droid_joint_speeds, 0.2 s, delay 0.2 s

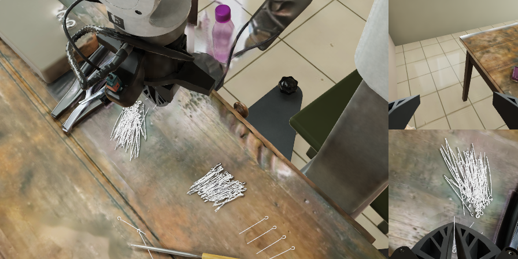R joints 0 -17 -47 -136 123 31 -57, 180 -228 28, 0 -3 -100, 34 -94 3, 1. L joints 130 -63 -167 -127 -15 48 -82, 254 423 289, 76 -30 -58, -37 -93 -1, 90. Camera 356 36 538, -30 -34 -89, -75 66 0

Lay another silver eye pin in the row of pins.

[-0.23, -0.63, 0.26, -0.01, 0.63, -0.86, -0.33, 1.00, 0.00, 0.00, 0.00, 0.00, 0.00, 0.00, 0.00, 0.00]
